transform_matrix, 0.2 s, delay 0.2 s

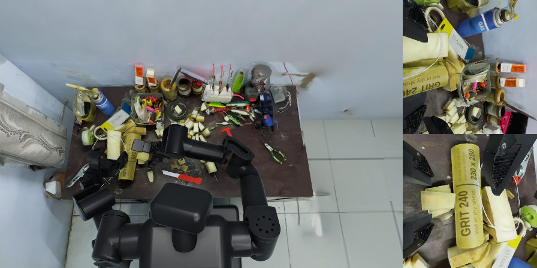R 346 218 72, 8 51 -86, 99 -16 0, 52. L 371 349 147, 79 -17 -58, -22 -98 -2, 82. Camera 75 -44 1257, 31 -1 -95, -1 -100 0
right matrix: 0.142 0.986 0.082 0.346 0.843 -0.164 0.512 0.218 0.518 -0.004 -0.855 0.072; gripper: 0.052
left matrix: 0.567 -0.220 0.794 0.371 -0.141 -0.975 -0.169 0.349 0.812 -0.016 -0.584 0.147; gripper: 0.082

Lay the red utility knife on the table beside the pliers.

right matrix: 0.178 0.982 0.065 0.302 0.915 -0.189 0.357 0.139 0.362 -0.004 -0.932 0.087
